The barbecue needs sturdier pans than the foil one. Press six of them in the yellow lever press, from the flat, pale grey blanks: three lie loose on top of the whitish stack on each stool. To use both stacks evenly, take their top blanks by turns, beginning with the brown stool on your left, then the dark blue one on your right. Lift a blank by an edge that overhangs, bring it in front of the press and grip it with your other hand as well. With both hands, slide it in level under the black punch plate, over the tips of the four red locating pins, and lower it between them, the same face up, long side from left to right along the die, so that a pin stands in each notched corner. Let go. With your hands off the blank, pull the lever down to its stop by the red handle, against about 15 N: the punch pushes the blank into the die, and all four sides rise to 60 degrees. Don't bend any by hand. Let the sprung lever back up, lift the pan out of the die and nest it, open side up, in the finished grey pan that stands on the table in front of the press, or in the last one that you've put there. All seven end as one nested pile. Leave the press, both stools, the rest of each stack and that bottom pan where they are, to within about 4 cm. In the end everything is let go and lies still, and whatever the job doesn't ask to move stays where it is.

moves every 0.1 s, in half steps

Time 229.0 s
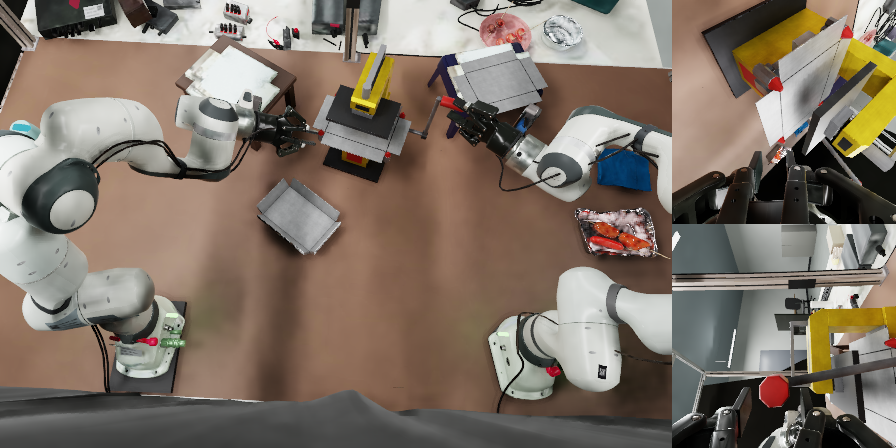C570 R576730413422500563499600498048e685670294 L490762410588546509527435571027e382660327

R487498529504506498491
R493498526503506499460
R497498524503506499460
R497496521502506501461
R493496519504506500470
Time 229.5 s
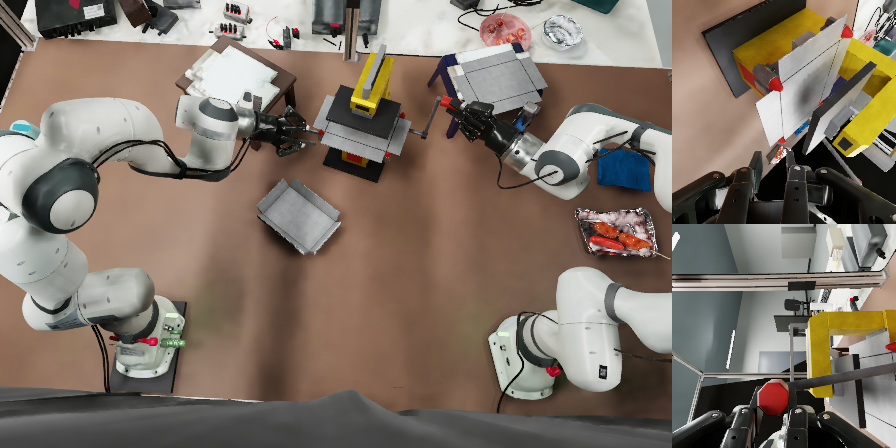C570 R575730414423500564499600499025e683669294 L490762410588546508527435571027e382660327

R490500508503504499476
R488502497503502499476
R479510469501498498476
R470518442501494498490
R469518439501492498490
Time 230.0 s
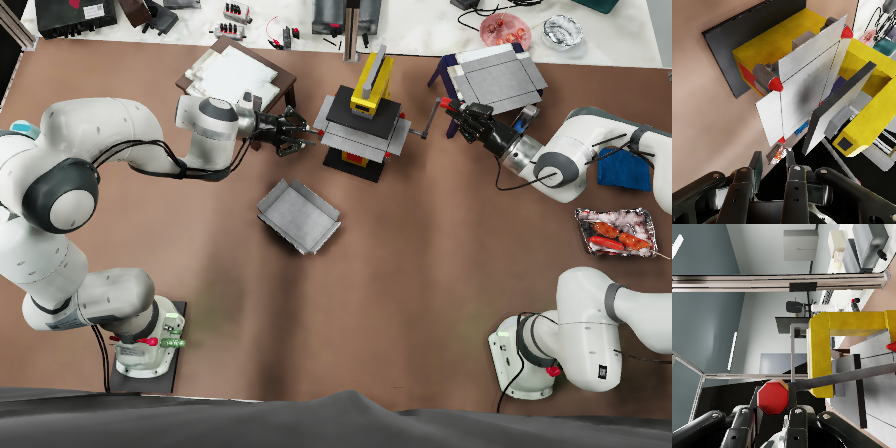C570 R575731413423499564499600500024e683669294 L490762410588546509527435571027e382660327

R462530419499490497490
R456540406499486497490
R451550391498484496490
R456546406498486496490
R456558403498486496490
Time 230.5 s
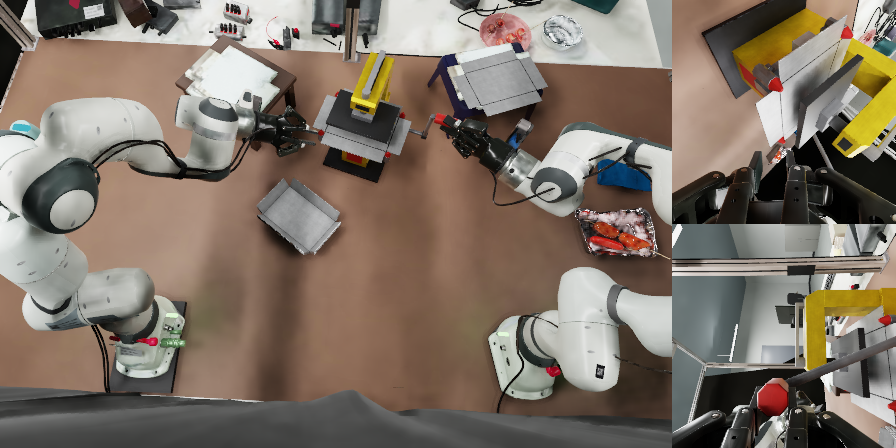C570 R571734403421498561498600501024e685670291 L490762410588546509527435571027e382660327

R455568400497484493490
R454578395497482493490
R459570412495484492490
R461580413496484491490
R462588416496484491490
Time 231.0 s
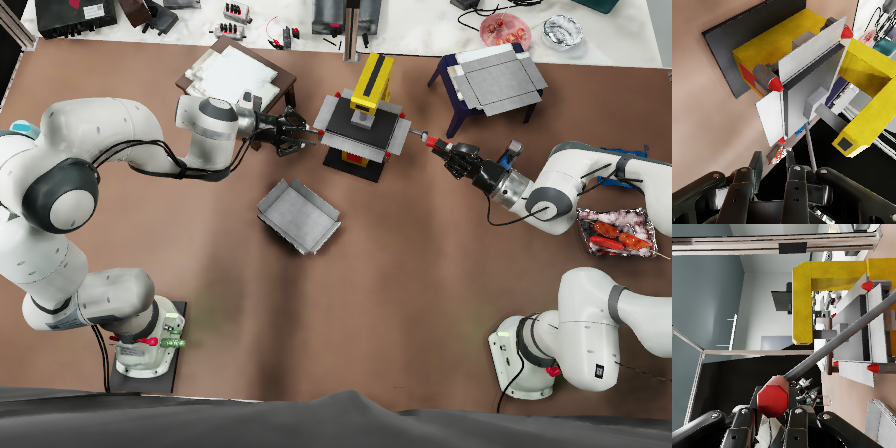C570 R566742390417498556498600500025e686671291 L490762410588546509527435571027e382660327

R462594416497484489490
R470578438497486489490
R469592432495484485490e473488537
R465614418491482483490e461484549
R460638404490480482490
